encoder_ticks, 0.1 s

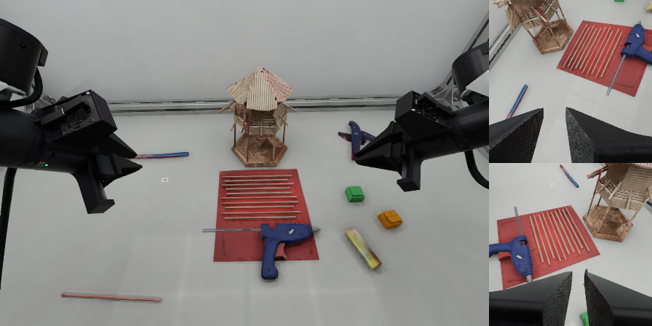R joints -6 87 57 -35 -37 -64, 341 -217 165, 37 57 -73, 90 -42 13, 14. L joints -16 68 53 -36 11 47, 300 174 209, 53 -35 -77, -81 -47 -35, 24. Camera 37 -3 475, 69 0 -72, -1 -100 -1
1985,3041,2692,1653,1630,1321,14,1862,2825,2651,1637,2173,2578,24

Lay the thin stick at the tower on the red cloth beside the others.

1927,2936,2656,1608,1611,1305,14,1862,2825,2651,1637,2173,2578,25
